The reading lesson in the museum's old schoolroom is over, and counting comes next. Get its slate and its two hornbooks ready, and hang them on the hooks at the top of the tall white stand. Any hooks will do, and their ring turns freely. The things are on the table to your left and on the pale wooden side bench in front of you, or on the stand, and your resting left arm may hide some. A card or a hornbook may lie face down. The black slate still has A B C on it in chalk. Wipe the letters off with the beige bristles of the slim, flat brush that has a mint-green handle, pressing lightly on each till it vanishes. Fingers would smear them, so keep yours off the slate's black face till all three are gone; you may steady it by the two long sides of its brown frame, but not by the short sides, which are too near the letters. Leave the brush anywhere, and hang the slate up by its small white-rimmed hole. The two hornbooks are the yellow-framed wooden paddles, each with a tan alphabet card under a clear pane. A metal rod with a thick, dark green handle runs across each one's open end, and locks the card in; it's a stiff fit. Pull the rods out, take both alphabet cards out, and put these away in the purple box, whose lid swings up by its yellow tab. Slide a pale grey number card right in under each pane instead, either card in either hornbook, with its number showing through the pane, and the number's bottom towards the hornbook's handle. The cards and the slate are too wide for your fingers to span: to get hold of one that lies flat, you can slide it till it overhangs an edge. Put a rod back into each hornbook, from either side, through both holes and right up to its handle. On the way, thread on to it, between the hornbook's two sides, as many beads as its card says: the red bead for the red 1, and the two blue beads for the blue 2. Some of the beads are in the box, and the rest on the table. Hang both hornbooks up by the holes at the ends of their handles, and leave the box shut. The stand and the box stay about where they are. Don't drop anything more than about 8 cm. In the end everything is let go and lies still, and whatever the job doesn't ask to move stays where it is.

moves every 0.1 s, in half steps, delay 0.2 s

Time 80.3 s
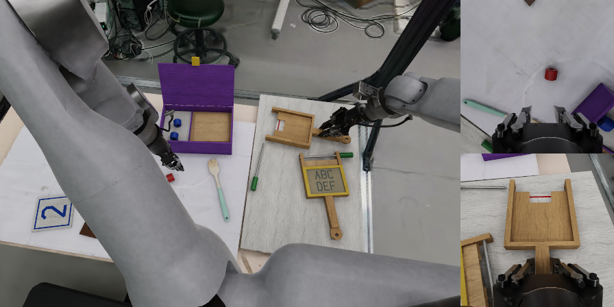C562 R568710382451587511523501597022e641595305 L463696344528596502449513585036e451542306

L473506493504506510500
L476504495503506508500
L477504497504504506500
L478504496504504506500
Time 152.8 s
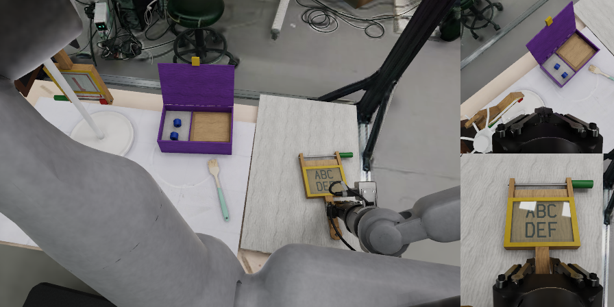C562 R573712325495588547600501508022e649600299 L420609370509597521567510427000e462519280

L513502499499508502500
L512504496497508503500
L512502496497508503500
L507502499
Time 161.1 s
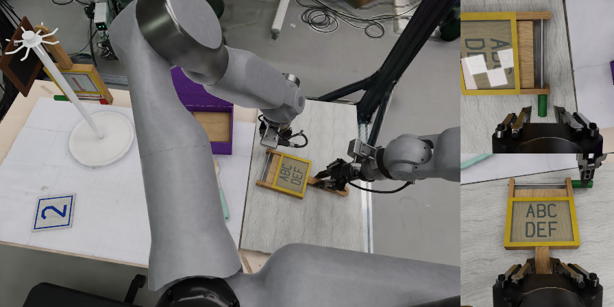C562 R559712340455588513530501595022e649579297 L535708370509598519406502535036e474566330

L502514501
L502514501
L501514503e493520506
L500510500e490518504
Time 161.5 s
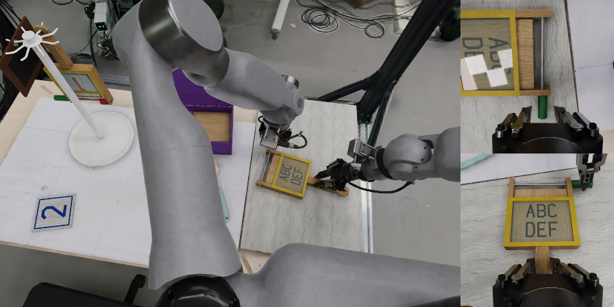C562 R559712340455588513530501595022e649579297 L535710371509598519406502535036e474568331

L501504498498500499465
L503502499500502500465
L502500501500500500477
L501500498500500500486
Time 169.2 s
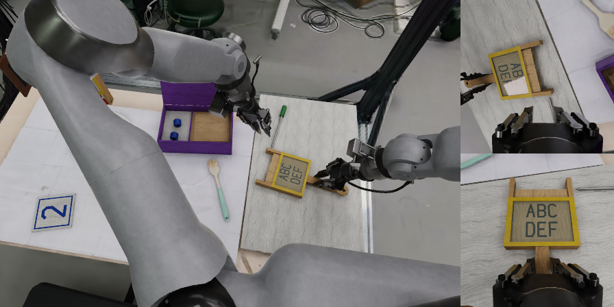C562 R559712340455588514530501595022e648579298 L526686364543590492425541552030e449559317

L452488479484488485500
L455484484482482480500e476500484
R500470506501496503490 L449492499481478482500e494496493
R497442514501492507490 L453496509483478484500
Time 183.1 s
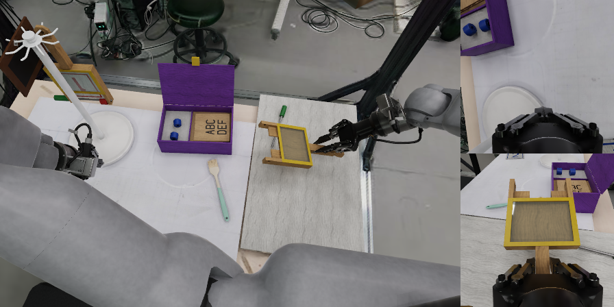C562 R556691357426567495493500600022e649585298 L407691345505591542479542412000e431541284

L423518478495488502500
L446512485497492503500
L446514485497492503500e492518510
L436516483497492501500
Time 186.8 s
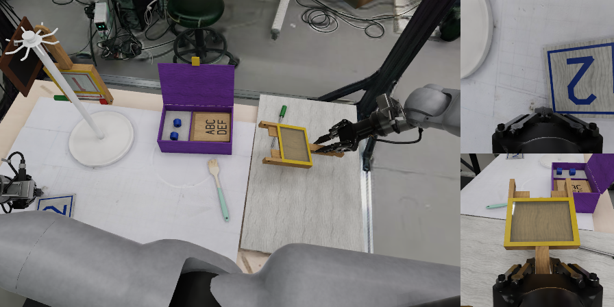C562 R556691357426567495493500600022e649585298 L355714332493594532499532405000e410573277

L510502454499502497500
L513502447
L511502446
L517504447498502499500
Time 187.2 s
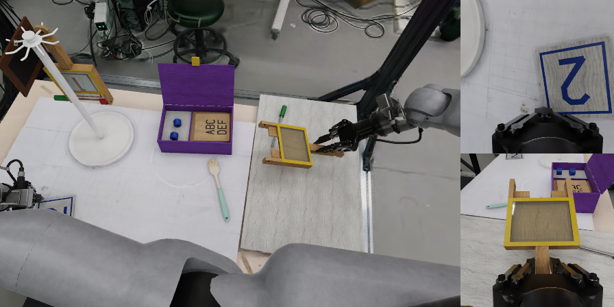C562 R556691357426567495493500600022e649585298 L356715327494594533498533406000e411571278

L517504447
L519502447499502497500
L519502447
L521502448
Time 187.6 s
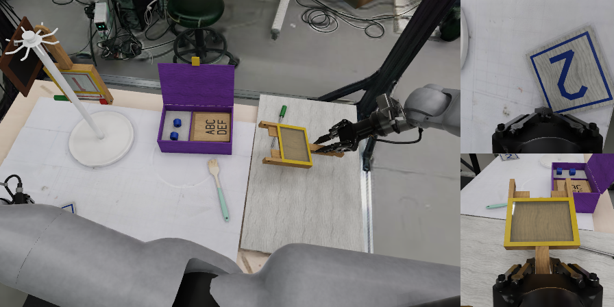C562 R556691357426567495493500600022e649585298 L359715317494594534497534406000e412569279

L523502449499502497500
L525504450
L524502451
L517502468
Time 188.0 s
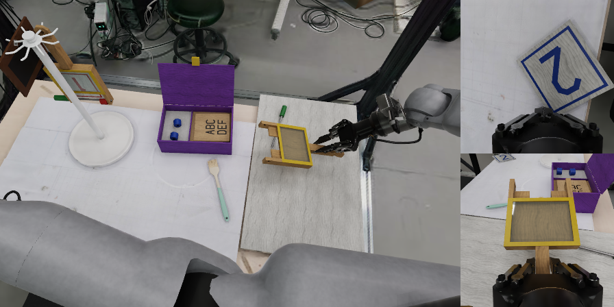C562 R556691357426567495493500600022e649585298 L362715309496594534496534406000e413567280

L517502473498502499500
L517502473
L518502471
L513502479
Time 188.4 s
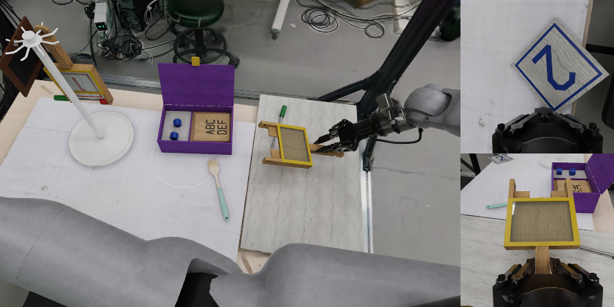C562 R556691357426567495493500600022e649585298 L365715303496594534495534406000e414565280

L511502483499500497500e497498490
L511502483e496498490
L510502485
L512502486
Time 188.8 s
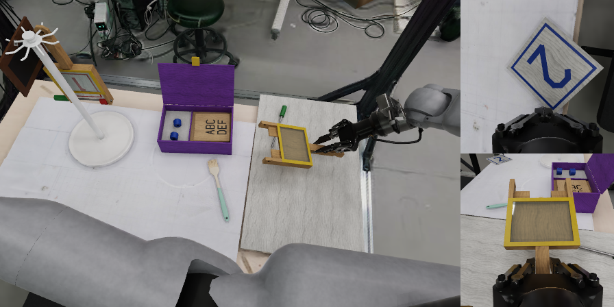C562 R556691357426567495493500600022e649585298 L367715300497594534495534406000e414565280

L513502484501502498500
L511502483
L508502486
L506502491
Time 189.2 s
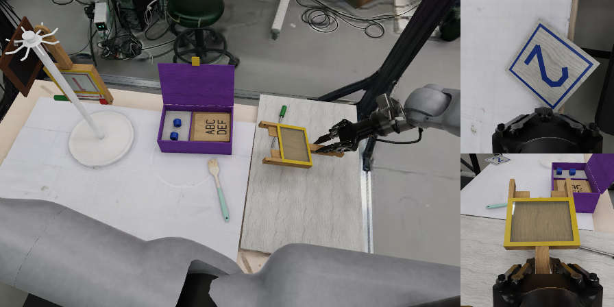C562 R556691357426567495493500600022e649585298 L369715298498594535494535406000e414565279

L505502493
L505502493
L505502493
L505502493
L504502495
L503502497
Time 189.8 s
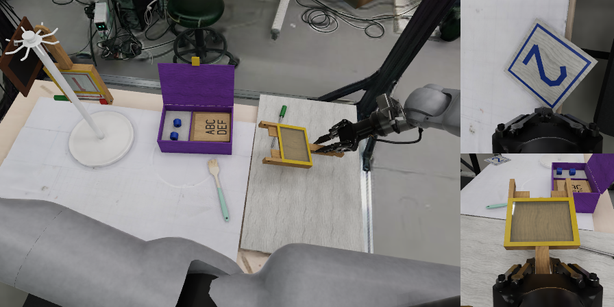C562 R556691357426567495493500600022e649585298 L369715297498594535494535406000e414565279

L503502497
L513502488
L523502479
L527502476
L523502479499502497500
L517498483
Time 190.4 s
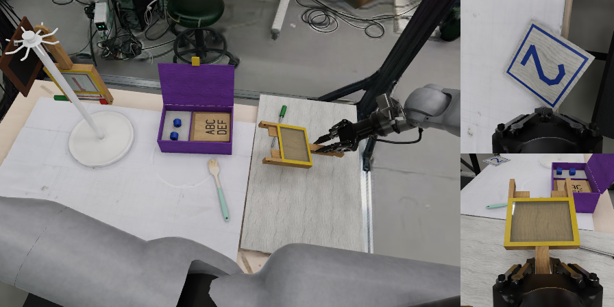C562 R556691357426567495493500600022e649585298 L371715295498594535494535406000e414564280

L513494488
L507484494503500499530
L497476501504500500530
L500480485513498499523
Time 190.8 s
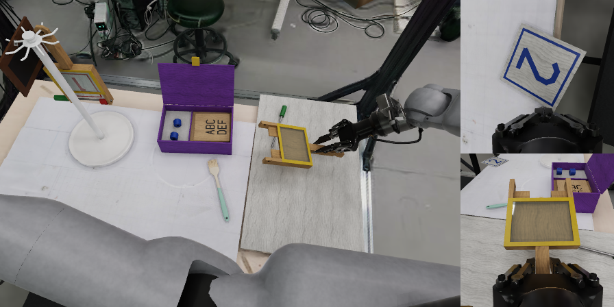C562 R556691357426567495493500600022e649585298 L375714291500594535494535406004e415563280

L507484473522498498506
L513492451524496499500
L510492459524496499500
L509496461520496497500
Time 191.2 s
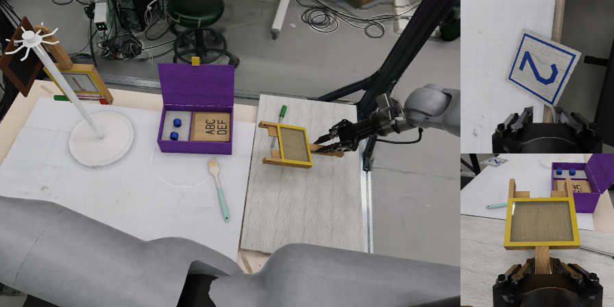C562 R556691357426567495493500600022e649585298 L376710288500589546494546412030e414564278

L502498479511498500500
L498498484508498501500
L499492493513498501500
L501496481511498500500
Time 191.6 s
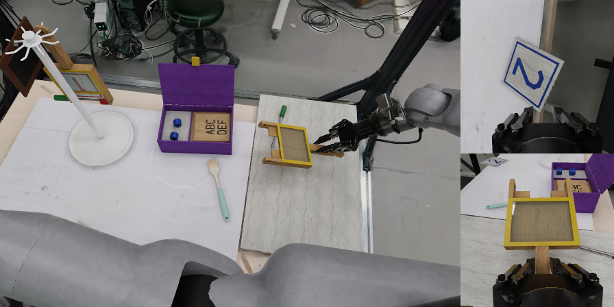C562 R556691357426567495493500600022e649585298 L378709282500582557497557418030e410571275

L498496488511500500500
L498496488508500501500
L497496490508500501500
L499496491508500501500
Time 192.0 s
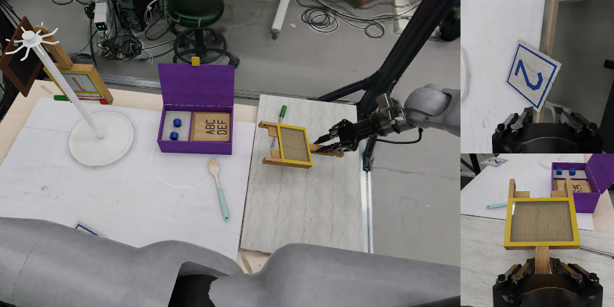C562 R556691357426567495493500600022e649585298 L379708279500577563498563423030e408575273

L497498490506498500500
L496498494
L494498498
L493496501
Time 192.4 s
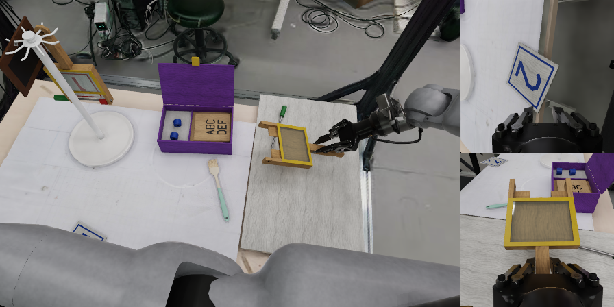C562 R556691357426567495493500600022e649585298 L380708277500574567499567426030e407578271

L493498501
L496498500
L496498500
hold
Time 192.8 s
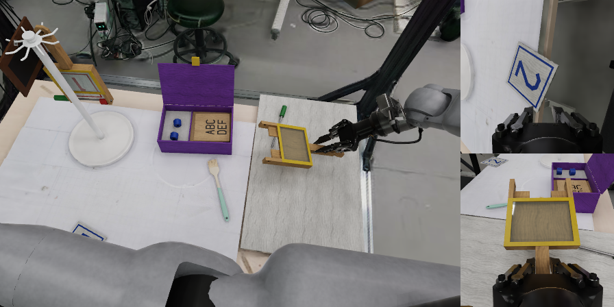C562 R556691357426567495493500600022e649585298 L380708277500574567499567426030e407578271

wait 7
L520518497509500499500
L536532495517502500500
L543540489518500499500
L520522497509500499500
L510514506504500500500
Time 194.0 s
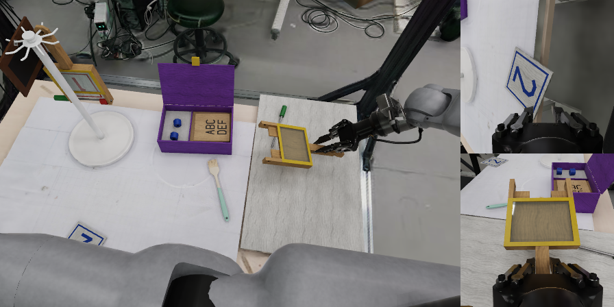C562 R556691357426567495493500600022e649585298 L384711276500568573498573432030e405584268

L510510517506500500500
L512510524
L506504528
L502500527
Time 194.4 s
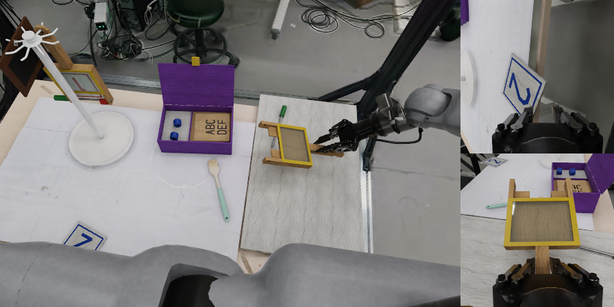C562 R556691357426567495493500600022e649585298 L386714277500566575499575434030e404588265

L503500519
L503502514
L502502516
L503500520
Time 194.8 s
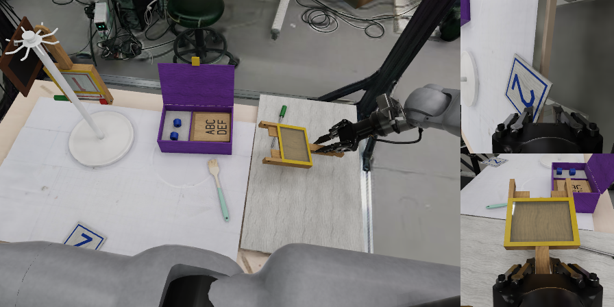C562 R556691357426567495493500600022e649585298 L386715280500565576499576435030e404588265

L503498520
L503500519
L503500514502500501471
L504500510502500501471
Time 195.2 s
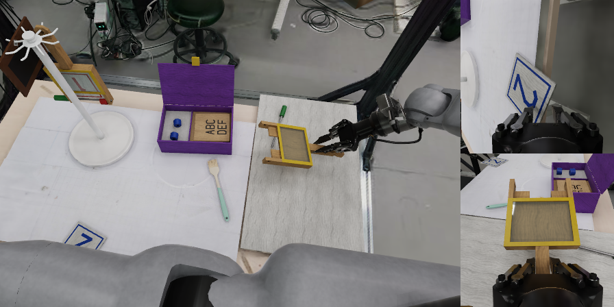C562 R556691357426567495493500600022e649585298 L386715282499565576498576435030e404587265

L505504504500500500481
L506504502501500498482
L506504502501500498482
L506504502
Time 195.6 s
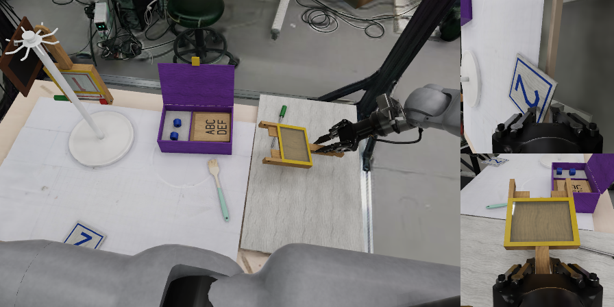C562 R556691357426567495493500600022e649585298 L386714283499564576498576436020e404587266

L506504502
L506504502
L504504501
L504504501
L504504501
L504504501
L504504501
L504474510
L504446521
L501430524498502499484
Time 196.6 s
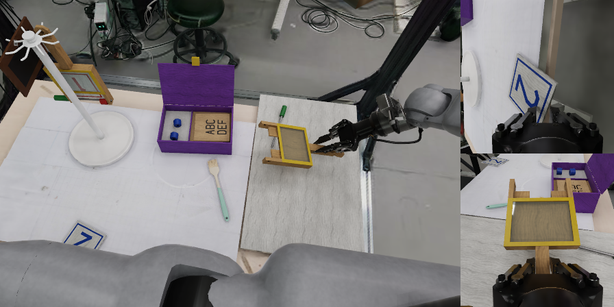C562 R556691357426567495493500600022e649585298 L386714284499564577498577436019e405585266

L503430519498500499489
L505430519500500500491
L506432517498500499494
L521430523494506500500
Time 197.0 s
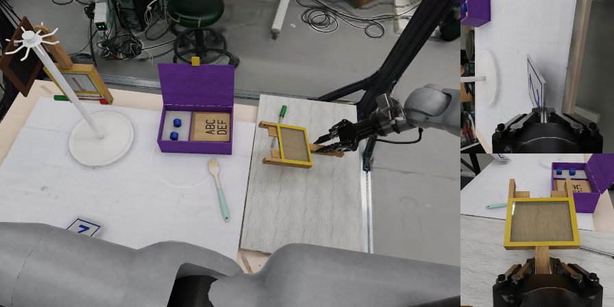C562 R556691357426567495493500600022e649585298 L386700289500564577498577436007e408574272

L535428531492510499500e548406521
L550448535488514497500e546412514
L560466539487516499500
L565474541488518497497
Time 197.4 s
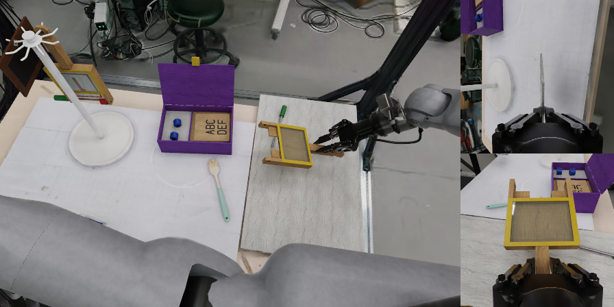C562 R556691357426567495493500600022e649585298 L391687294504568573495573432004e416559278

L545484527493510497497
L542486523492510499497
L558484528487516499498
L566478539488520497497
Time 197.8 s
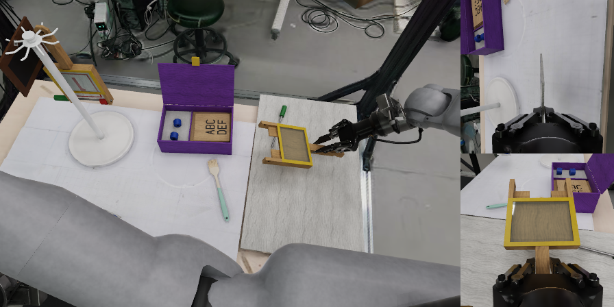C562 R556691357426567495493500600022e649585298 L401682300511574566489567427004e425548282

L546486525493512497497
L546488525494512498497
L560486528493516497498
L569480538493520497498
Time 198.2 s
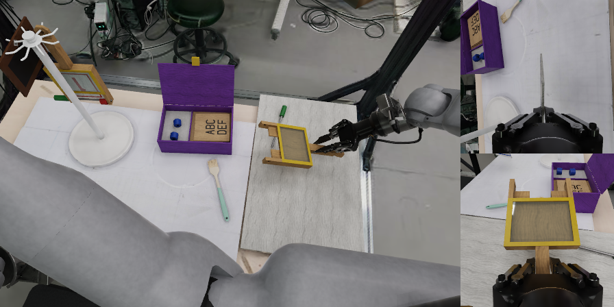C562 R556691357426567495493500600022e649585298 L411679306518579559482561423004e433540286

L544488524496514499498
L543490526501512496497
L557488529500516496498
L569484538500520496498
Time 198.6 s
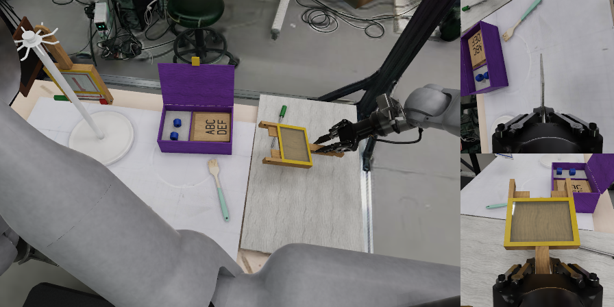C562 R556691357426567495493500600022e649585298 L421677311526581553475559423004e441536289

L545488527501512496498
L544490524504512495498
L556488531507516494497
L567482542509518493497
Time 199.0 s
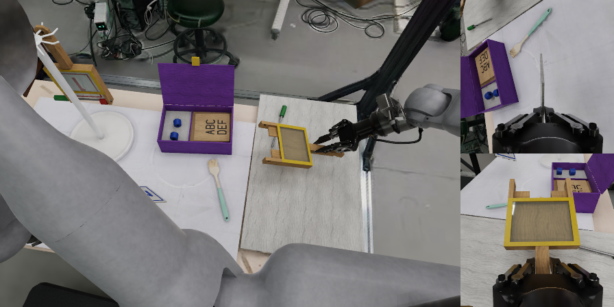C562 R556691357426567495493500600022e649585298 L431674317533580551469560426004e445533290

L545488529507512494497
L545488529510512496497
L557486536513516494498e501502503
L567484542514518491498e499504504
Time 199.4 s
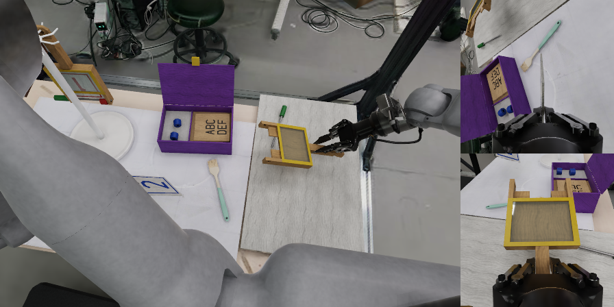C562 R556691357426567495493500600022e649585298 L441672323541576551464565433004e446532290

L543492526509512495497
L543492526511512494497
L556488533514516491498
L562486540517518490498
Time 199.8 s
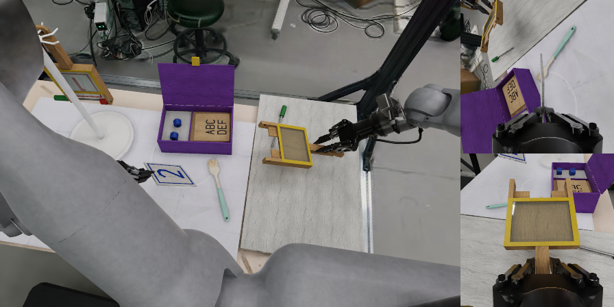C562 R556691357426567495493500600022e649585298 L451670330549570552461571442004e445532290

L560484543521518491498
L562484544522518489498
L557484540519516490498
L557486540519516490498
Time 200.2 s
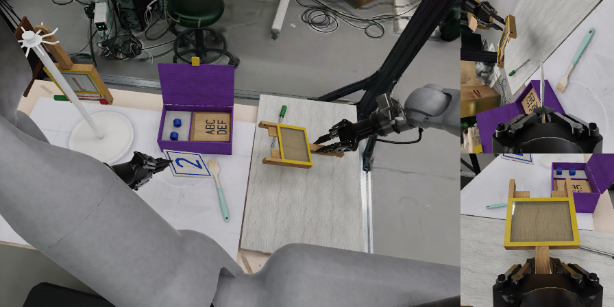C562 R556691357426567495493500600022e649585298 L463667337560559554459580456004e440535289

L562486540520516488498
L556488538517514490498
L556486538519516490498e481530514
L559486541519518490498e481534516
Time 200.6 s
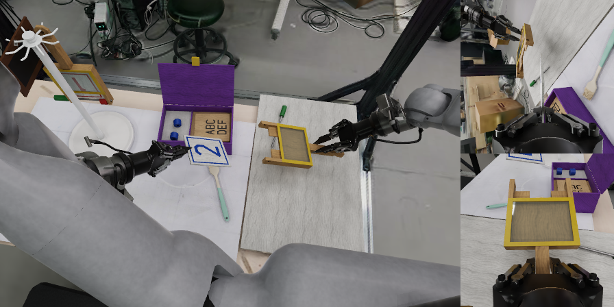C562 R556691357426567495493500600022e649585298 L475665345570548554462588472004e434541288

L556490538516516491498
L532492523510508496498
L528502511505504498498
L534508507505504498497
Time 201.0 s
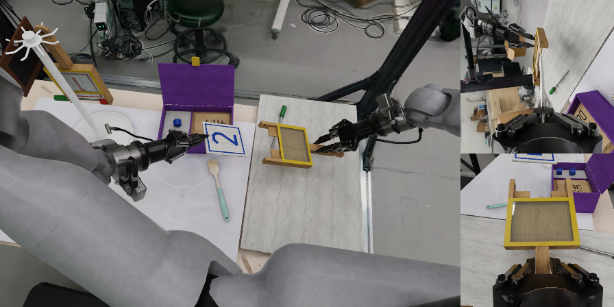C562 R556691357426567495493500600022e649585298 L485662352578537551465593486004e430547291

L535508505505504498498
L529506503
L525504503
L522502504501502496498
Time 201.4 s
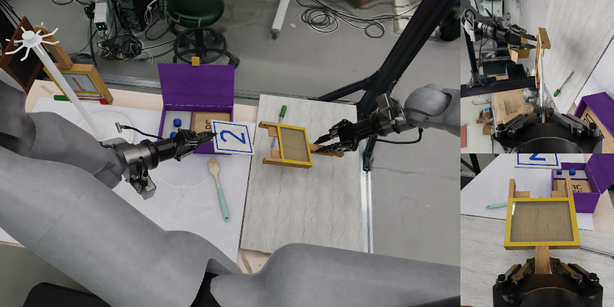C562 R556691357426567495493500600022e649585298 L491664353579535550465593490004e428550292

L518502503
L514504501
L514502503502502501498
L514502501
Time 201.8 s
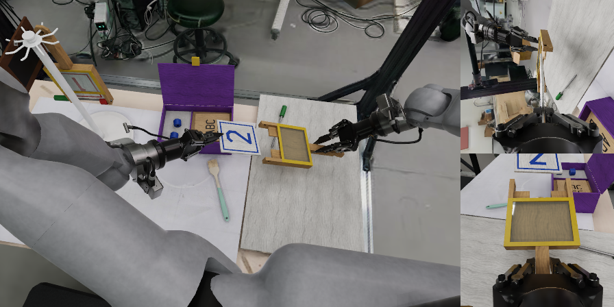C562 R556691357426567495493500600022e649585298 L494665354580534550467594490004e427552293

L513502501
L508500501
L506498500
L504498500
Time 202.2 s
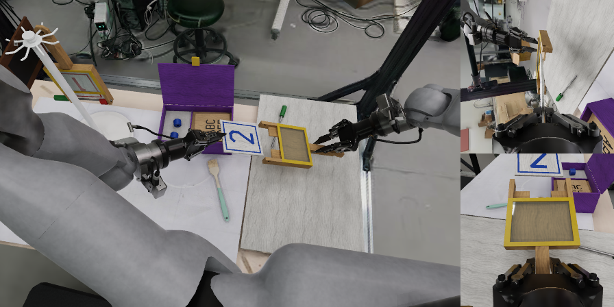C562 R556691357426567495493500600022e649585298 L496666354580534549466594491004e427553293

hold
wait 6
L509502504501506498498
L517504507499512497498
L525510508498508499498
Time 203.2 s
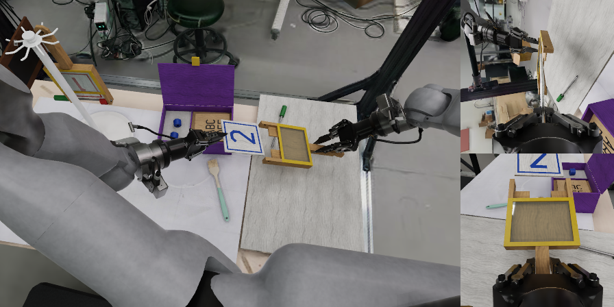C562 R556691357426567495493500600022e649585298 L497666354581533549466594491004e427554294

L535514505
L539512500
L537512500
L523508503
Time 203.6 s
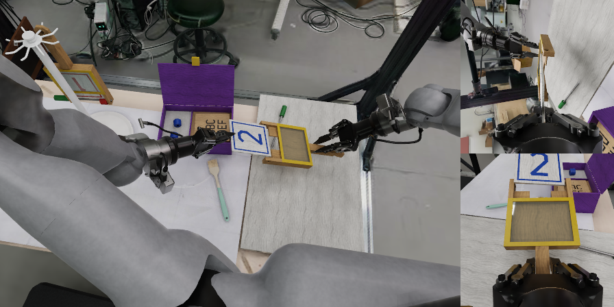C562 R556691357426567495493500600022e649585298 L503668356583533545467594492004e427556297

L510504506
L502506505506502500498
L501510503511504500498
L500512500511504500498
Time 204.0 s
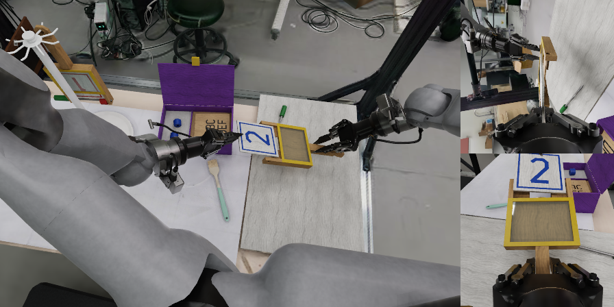C562 R556691357426567495493500600022e649585298 L507669356583533545467594493004e428559299

L499512502513504501498
L508512501507502499498
L519512501
L523512501501500498498
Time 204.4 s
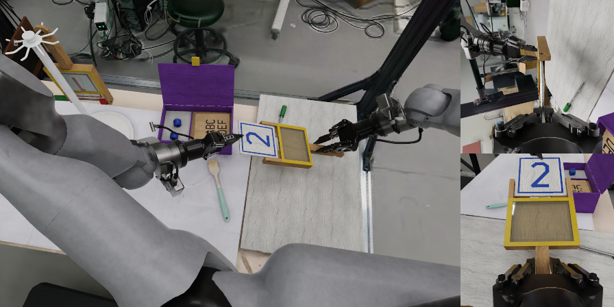C562 R556691357426567495493500600022e649585298 L508671356584529545467594501004e426563300

L526514500
L533516498499500497498
L538516498
L541516499
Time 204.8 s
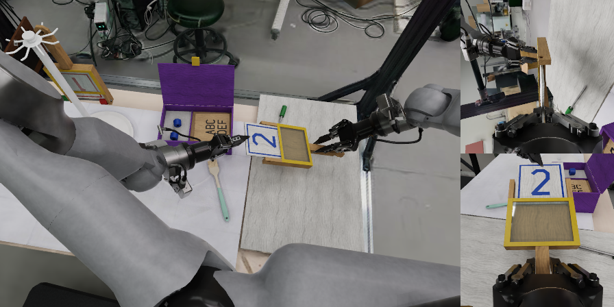C562 R556691357426567495493500600022e649585298 L513673357585527546468595502004e427568303

L544516498
L542514497
L535512499
L529510499
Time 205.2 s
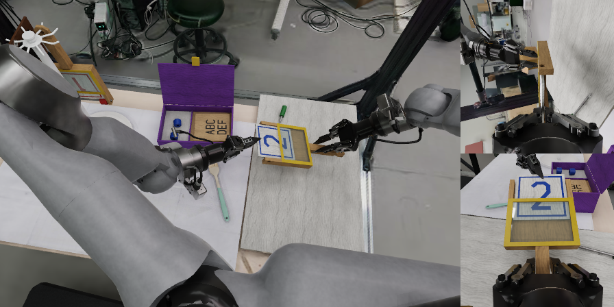C562 R556691357426567495493500600022e649585298 L521676357585527546469595502004e429572307

L516506498
L513506499
L514506501
L515506500
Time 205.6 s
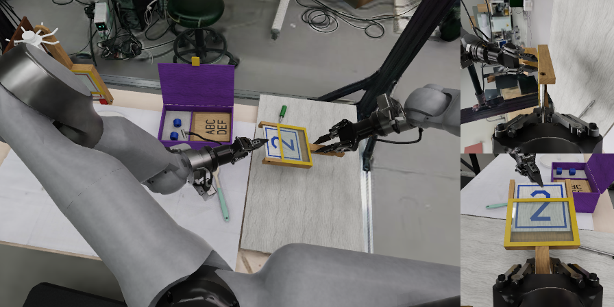C562 R556691357426567495493500600022e649585298 L526678357585527546469595502004e431574310

L511504500
L511504500
L513506501
L513506499
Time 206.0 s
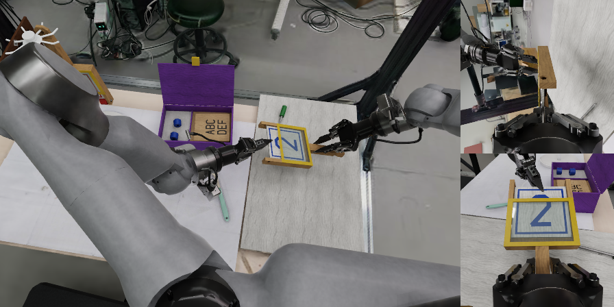C562 R556691357426567495493500600022e649585298 L528679357585527546469595502004e432575312

L507502499
hold
hold
hold
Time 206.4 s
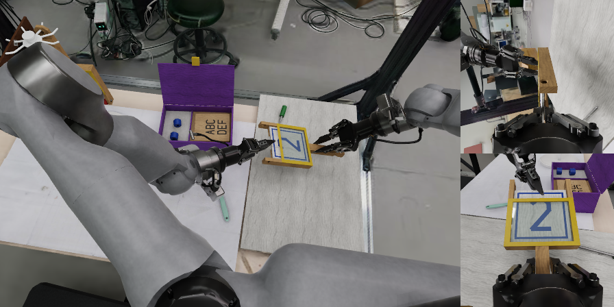C562 R556691357426567495493500600022e649585298 L530679357585527545469595502004e433576313

L500500500500500500518
L500500500500500500518
L500500500500500500513
L499500502
L499500502
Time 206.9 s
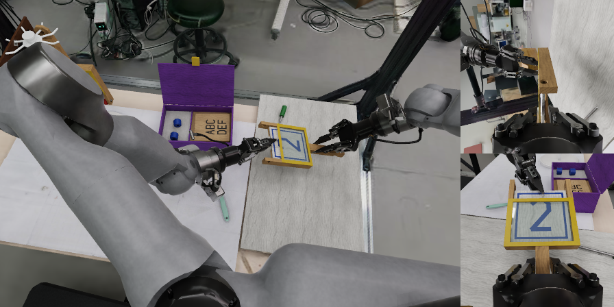C562 R556691357426567495493500600022e649585298 L530679357585527545469595502018e433576313

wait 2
L471492493
L443484486
L429482484499500502500
L454486490
